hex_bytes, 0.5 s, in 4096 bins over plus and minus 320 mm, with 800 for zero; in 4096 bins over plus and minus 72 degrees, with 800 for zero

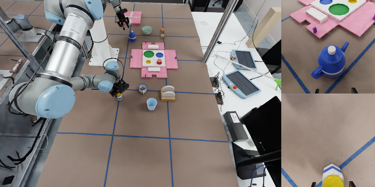R -172 939 639, 0 100 1, -68 0 -73, 62. L -155 895 1480, 40 82 -42, -72 0 -69, 59. Camera 1004, 0 83 56, 100 0 0

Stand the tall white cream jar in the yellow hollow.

7FF80082D8008008004B6800800800800800800562
